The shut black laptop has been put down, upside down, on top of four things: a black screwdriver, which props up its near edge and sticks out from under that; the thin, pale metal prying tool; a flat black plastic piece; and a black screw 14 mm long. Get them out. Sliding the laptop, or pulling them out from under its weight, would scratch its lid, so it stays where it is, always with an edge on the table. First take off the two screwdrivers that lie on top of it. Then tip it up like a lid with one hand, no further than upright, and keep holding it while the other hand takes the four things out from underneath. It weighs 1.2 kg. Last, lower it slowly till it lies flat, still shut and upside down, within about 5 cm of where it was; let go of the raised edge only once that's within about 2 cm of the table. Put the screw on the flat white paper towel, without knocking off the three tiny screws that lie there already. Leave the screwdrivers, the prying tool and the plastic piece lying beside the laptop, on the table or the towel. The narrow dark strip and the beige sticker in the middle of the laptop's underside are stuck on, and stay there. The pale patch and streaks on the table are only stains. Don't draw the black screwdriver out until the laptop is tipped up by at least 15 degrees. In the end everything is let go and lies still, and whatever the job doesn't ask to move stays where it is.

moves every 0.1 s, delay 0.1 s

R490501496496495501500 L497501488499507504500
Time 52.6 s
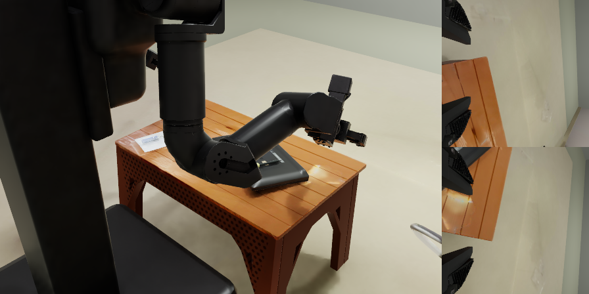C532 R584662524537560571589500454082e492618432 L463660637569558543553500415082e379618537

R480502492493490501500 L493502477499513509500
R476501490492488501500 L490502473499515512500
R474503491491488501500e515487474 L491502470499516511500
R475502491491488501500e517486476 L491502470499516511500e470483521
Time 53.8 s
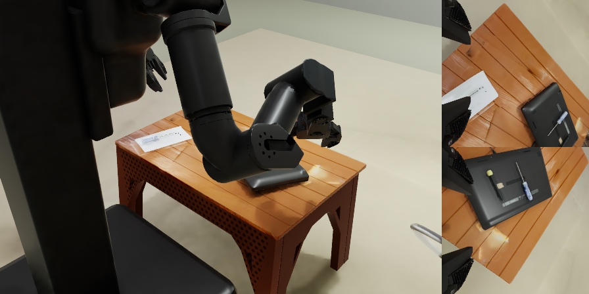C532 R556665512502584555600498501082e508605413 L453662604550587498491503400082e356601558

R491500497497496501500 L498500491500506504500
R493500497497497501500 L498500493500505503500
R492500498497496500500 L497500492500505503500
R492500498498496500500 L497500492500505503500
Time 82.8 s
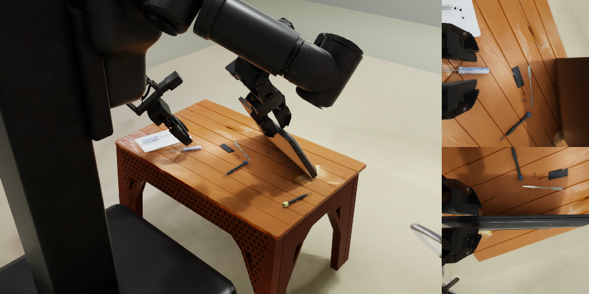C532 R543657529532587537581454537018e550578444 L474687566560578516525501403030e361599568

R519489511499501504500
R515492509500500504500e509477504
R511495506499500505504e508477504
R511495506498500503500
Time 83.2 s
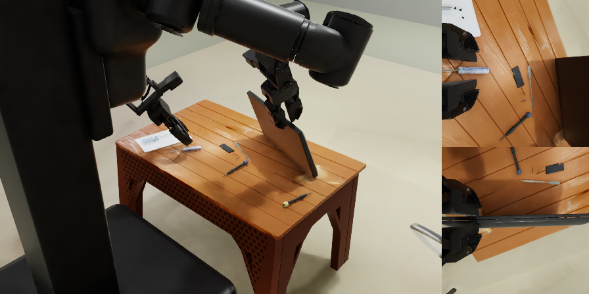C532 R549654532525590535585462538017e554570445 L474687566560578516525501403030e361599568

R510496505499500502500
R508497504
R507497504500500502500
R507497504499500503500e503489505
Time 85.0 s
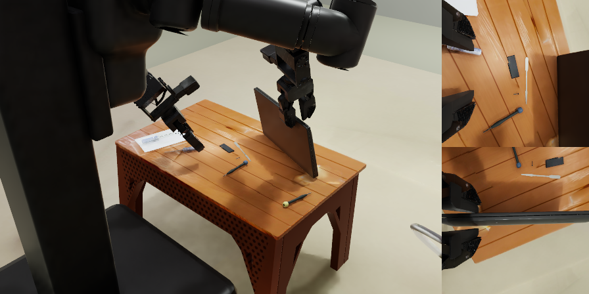C532 R556656536519593532587469539027e556564448 L486688555551583524541501409066e375612557

R501508501 L530501474497490503500e535522463
R500507500 L529501474497490503500e537519461
R500506500 L529501473497489503500
R499504500 L527504476497490503500
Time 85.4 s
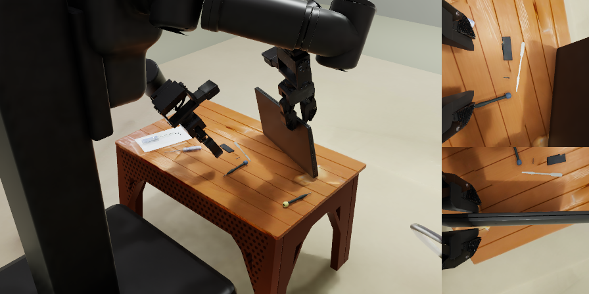C532 R557659536519593532587469539027e556564449 L497688546543586528554500416066e389619544

R498502499 L525504478497492502500
L521503484499493502500
L517501487499494502500e524501494
L514504491499496501500e519499504
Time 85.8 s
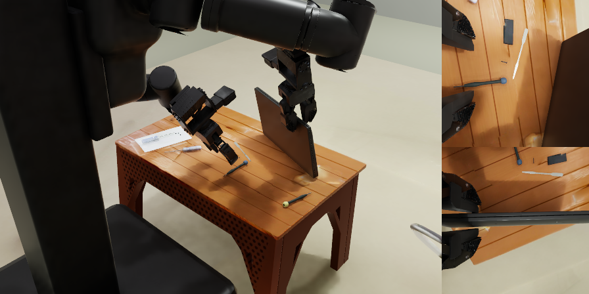C532 R557659536519593532587469539027e555565449 L505690539537588530563500422066e400621535

L512507497
L509508498
L508506497499499500500
L507505498e510498509
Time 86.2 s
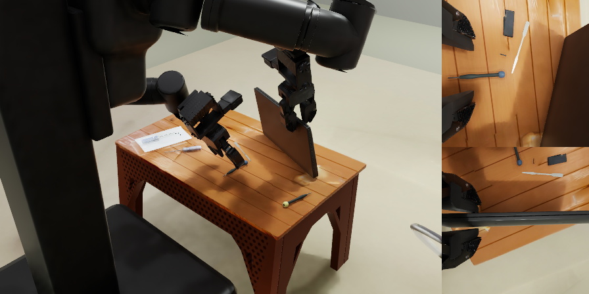C532 R557659536519593532587469539027e555565449 L508693538536588530565500424066e405621537

L507504499e510498512
L506505501501499501500
L505505500
L504502498e506499505
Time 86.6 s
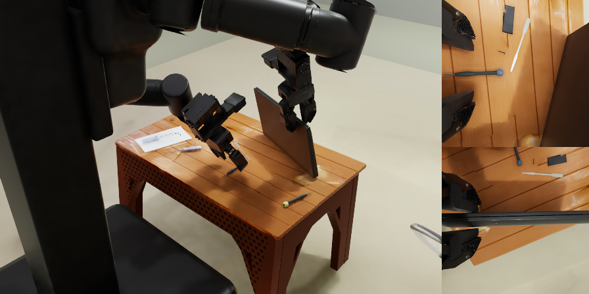C532 R557659536518593532587469539027e556564449 L510695538534589531566500425066e408620539

Re501496502 L503500499e502499507
Re501496502
R502499501
R502499501
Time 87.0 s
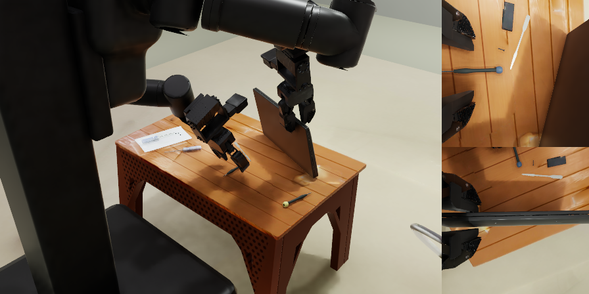C532 R556659536518593532587470539027e556564449 L511695538535589531566500425066e409620540

hold
hold
hold
hold
hold
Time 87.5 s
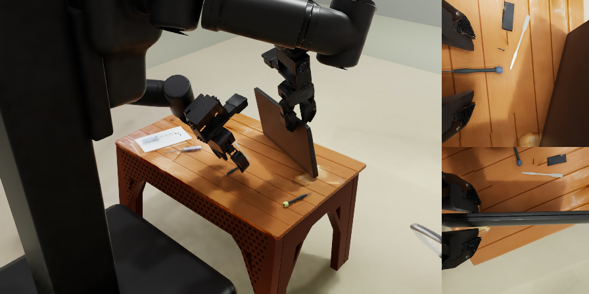C532 R557659536518593532587469539027e556564449 L511695538535589531566500425066e409620540

R499500500500500500490 L500502501500499500460
R499499499500500500490 L501505502500497500460
R499499499500500500492 L502506502500496499460
R499500499500500500494 L503506500500496499460e505499504
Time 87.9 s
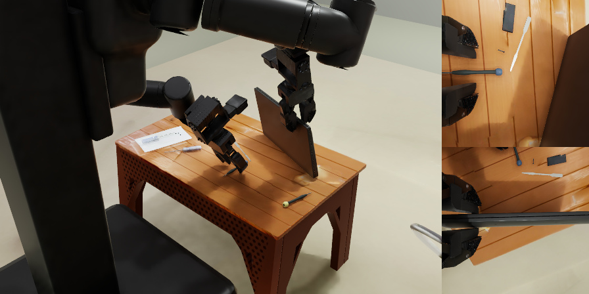C532 R557659536519593532587469539025e556564449 L511697539534588532569500427029e410620540

R499500499500500500494 L501504499500498500471e504499506
R499500499500500500493 L501501500500500500483
R499499500500500500504 L500500501500500500493
L499501501500500500493
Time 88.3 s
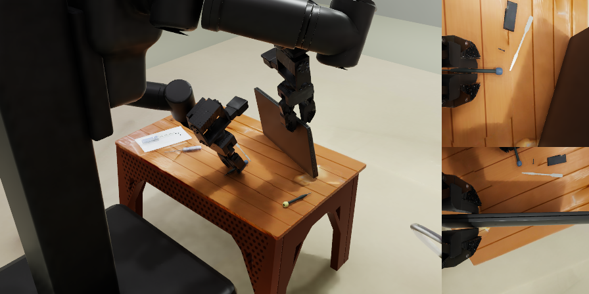C532 R557659536519593532587469539025e556564449 L511697538533588533570500429008e411620540

L500500501500500500493
R500500500500500500490
L500491500
R500500500500500500504 L499484500
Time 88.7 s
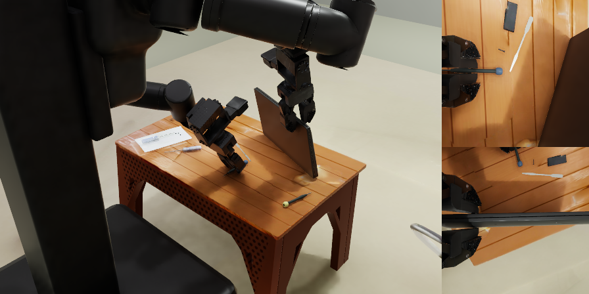C532 R556659536519593532587469539025e556564449 L511697538533589533570500428008e410620541

L500484500
L497488499
L495491498e496499509
L494493498e496499510
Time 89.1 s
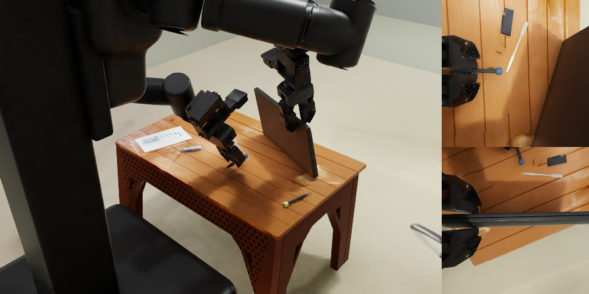C532 R556659536519593532587469539025e556564449 L510691538533589532570500429008e409620542

L496493500
L497493499
L496493499
L495494498
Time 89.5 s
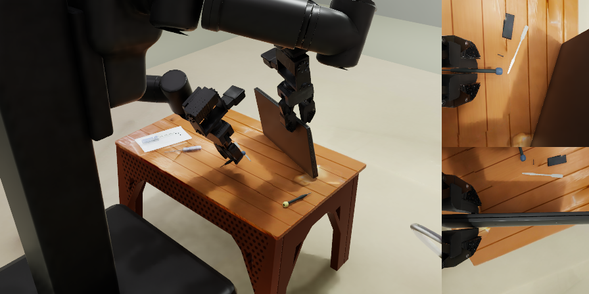C532 R556659536519593532587469539025e556564449 L509688538534588533570500429008e408620544

L496497498
L498500499
L499501499e501499505
Le501499505
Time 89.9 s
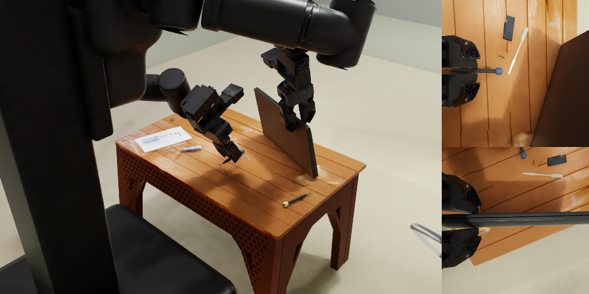C532 R556659536519593532587469539025e556564449 L508688538533589532570500429008e407620545

hold
hold
L494500499500508500493
L488500497500515500493
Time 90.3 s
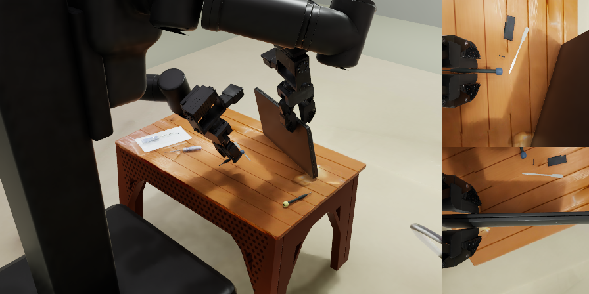C532 R556659536519593532587469539025e556564449 L507688537535589531567500426008e406619548

L484500498501518500493
L485499497500518500493
L486499497500518500493
L486499498501518500493
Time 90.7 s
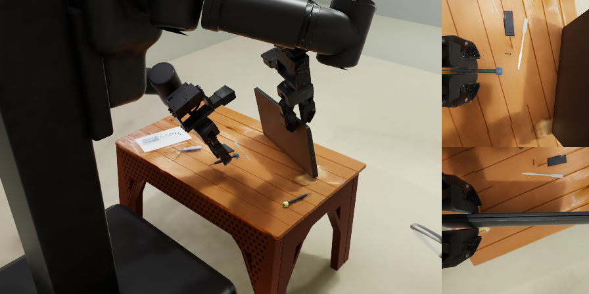C532 R556659536519593532587469539025e556564449 L501688536541589521546500411008e400616557

L486499497500519500493
L485500497500519500493
L485500499501518500493
L485501498501518500493
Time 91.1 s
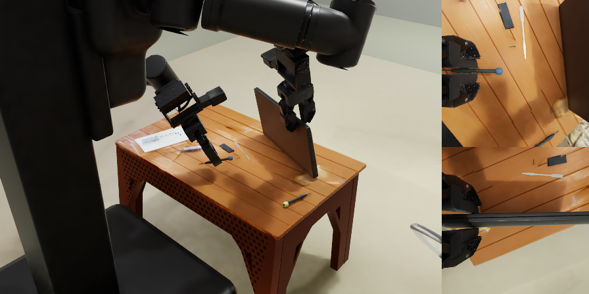C532 R556659536519593532587469539025e556564449 L495688534545589509521500402008e396612566

L485502498500518500493
L485503499501518500493
L488508500501514500493e494492511
L492511499500510500493e496496505
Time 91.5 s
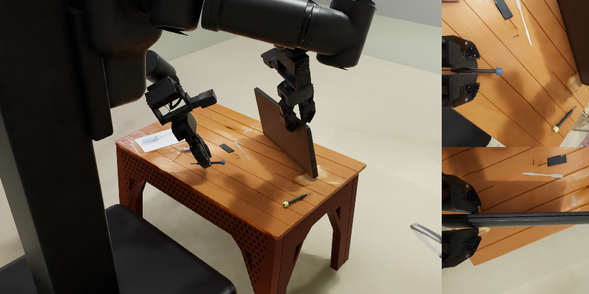C532 R556659536519593532587469539025e556564449 L490690533547588499497500400008e394608573

L493512498500507500493
L494510499500505500493
L498507500
L500507501
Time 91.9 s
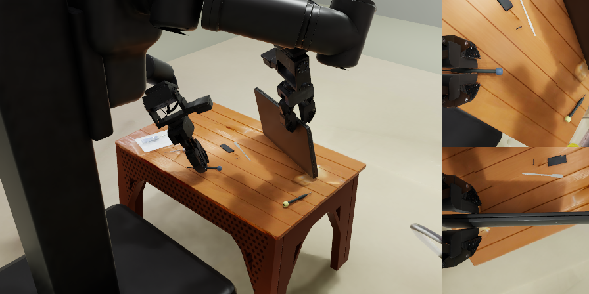C532 R556659536519593532587469539025e556564449 L488694533546588495490500401008e393607574

L500508500
L500508499
L500507498
L500505498
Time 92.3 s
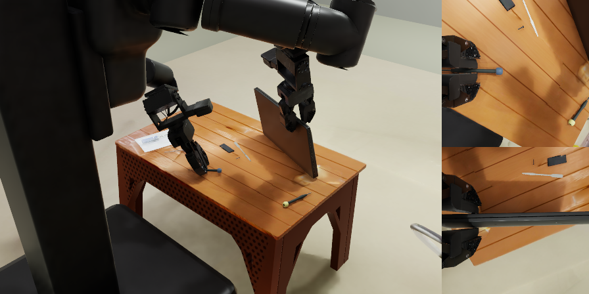C532 R556659536519593532587469539025e556564449 L488697534547588496490500401008e393607574

L500502497
L500500497
L500500497
L500500497
L500500497
L500500498
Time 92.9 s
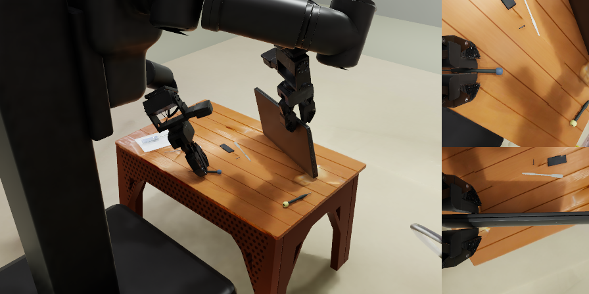C532 R556659536519593532587469539025e556564449 L488697533546588495490500401008e393607574

hold
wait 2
L500500500500500500540
L500500500500500500540
L500500500500500500540
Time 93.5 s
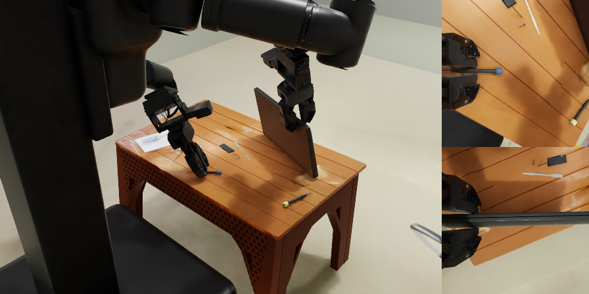C532 R556659536519593532587469539025e556564449 L488697533546588495490500401032e393607574

L500500500500500500528
L500500500500500500516
L500500500500500500508
hold
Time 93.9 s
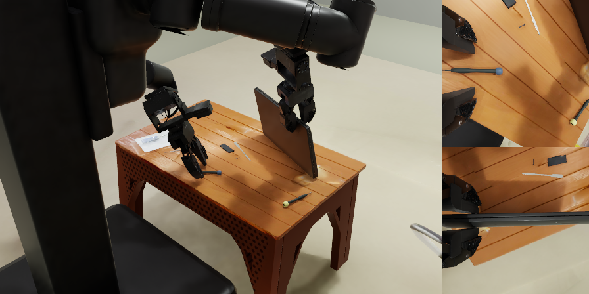C532 R556659536519593532587469539025e556564449 L488697533546588495490500401059e393607574

hold
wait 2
L500498500
L500497500
L502483508501504500500
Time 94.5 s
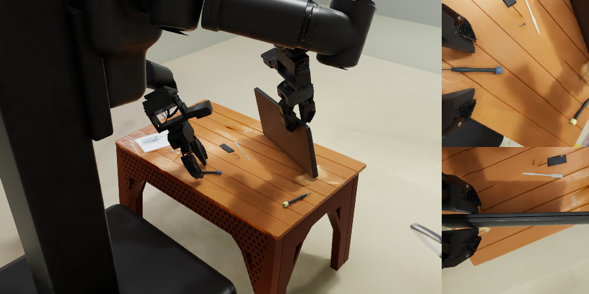C532 R556659536519593532587469539025e556564449 L488697532546588494489499401059e394606575

L503470516501507500500
L510475529502512500500
L513489535502517500500
L514499541503518501500
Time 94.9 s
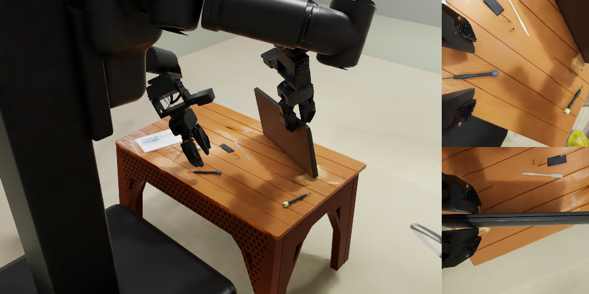C532 R556659536519593532587469539025e556564449 L490689539544589486472499404059e397600582

L513502542503518501500
L514502540503518501500
L513503540503518501500
L514503540503519500500e516483511
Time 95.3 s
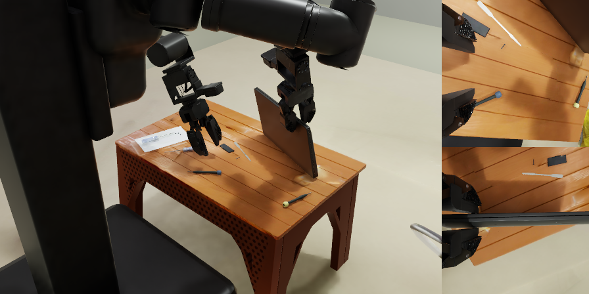C532 R556659536519593532587469539025e556564449 L495690553537590476447499415059e404591590

L513503537503518500500e516487507
L508503524502510501500
L508503520501509501500
L508504518501511500500
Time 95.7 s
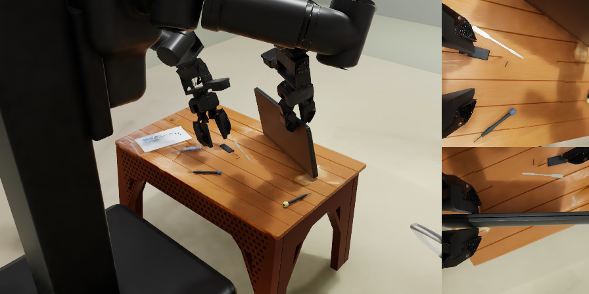C532 R556659536519593532587469539025e556564449 L499691562531590469431499427059e410586593

L508505524502510500500
L505503516501507500500
L505506509501504500500
L505508504501503500500
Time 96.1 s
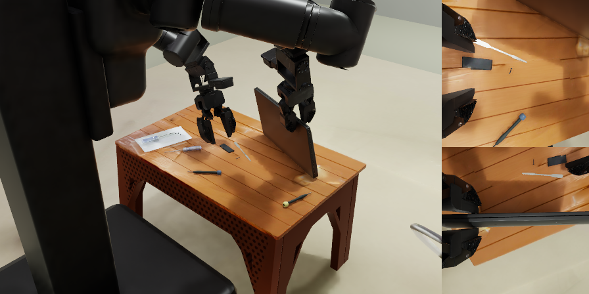C532 R556659536519593532587469539025e556564449 L502693568528590468424500435059e414585592

L504509502501503501500
L502508502
L502508502500502500500
L502508502500503500500
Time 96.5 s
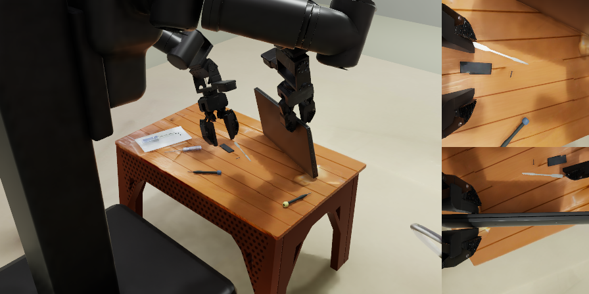C532 R556659536519593532587469539025e556564449 L504695569527591467422500438059e417586591

L501509502
L501506501
L499503500
L499502500
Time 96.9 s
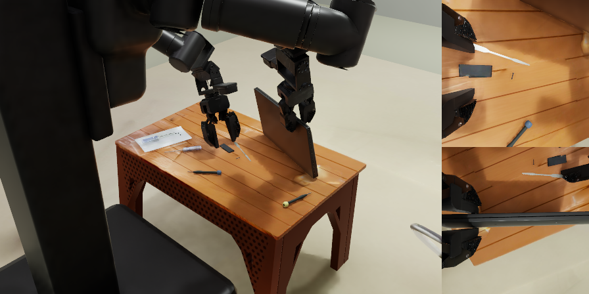C532 R556659536519593532587469539025e556564449 L504697570526591467421500439059e419587590

hold
hold
L499503499500501500460
L500505497500501500460
L500504498500501501460
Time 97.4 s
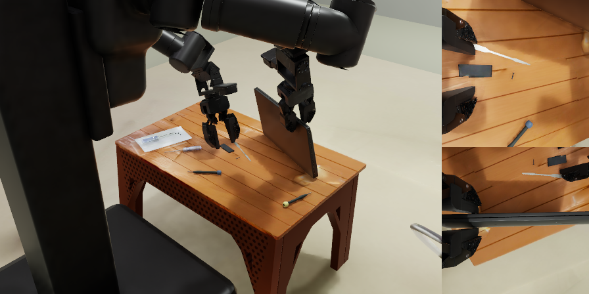C532 R556659536519593532587469539025e556564449 L504698569526591467420500440034e419588589

L500502499500500500466
L498502499500500501478
L498502499500500501479
L498502499500500501479
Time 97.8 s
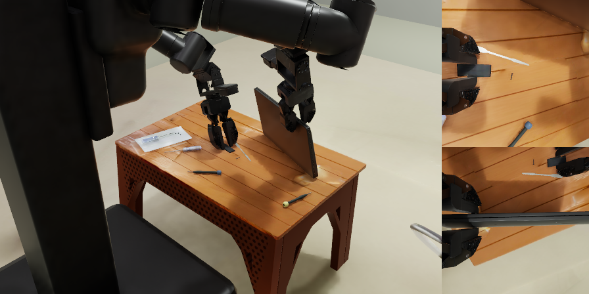C532 R556659536519593532587469539025e556564449 L505698569526591467420500440022e419587590

L498502499500500500479
L497492499
L497482498
L496474497
L494472495
L496483497
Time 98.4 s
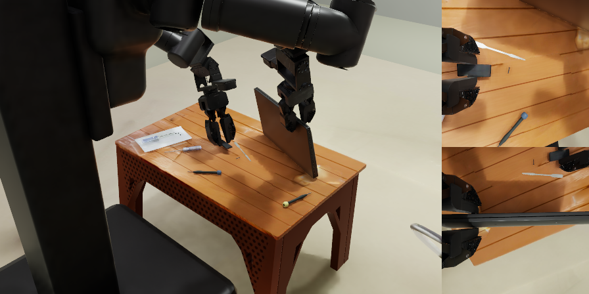C532 R556659536519593532587469539025e556564449 L502691566525591466420499440022e417585592

L501492501
L502497503
L502498503
L502498503
L502498503
L502498502
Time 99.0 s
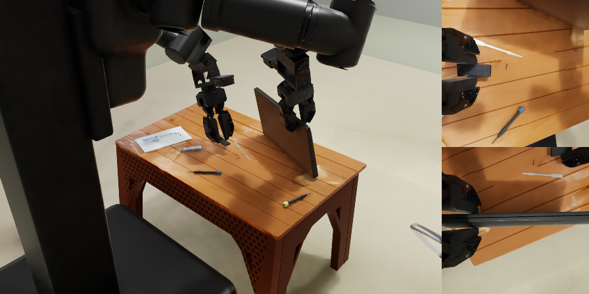C532 R556659536519593532587469539025e556564449 L501689566525591466420500440022e415583594

hold
hold
hold
L489500490500504500490
L478500479500508500490
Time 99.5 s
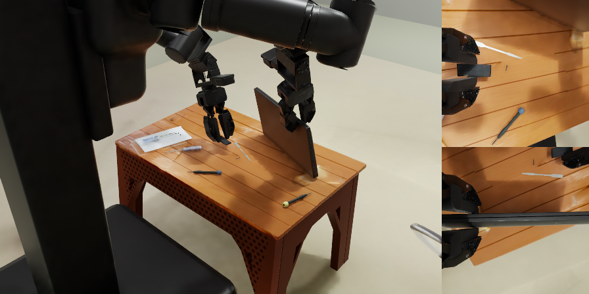C532 R556659536519593532587469539025e556564449 L501688565525591466419501441022e414583594

L472502474500510501490
L481502482500507501490
L486507488500505500490
L487511490500505500490
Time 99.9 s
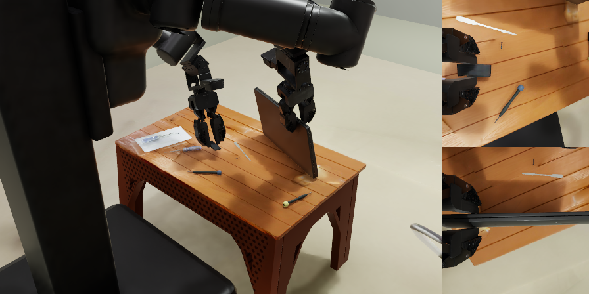C532 R556659536519593532587469539025e556564449 L493689558522591464414500450022e411583595

L485513488500504501490
L487511488500504501490
L492507491
L495508495e497507496
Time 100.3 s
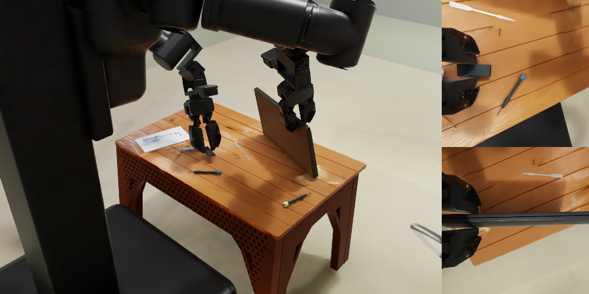C532 R556659536519593532587469539025e556564449 L489693555519591463411500454022e410584594

L498509497e498508495
L498510498
L499509498
L500508497
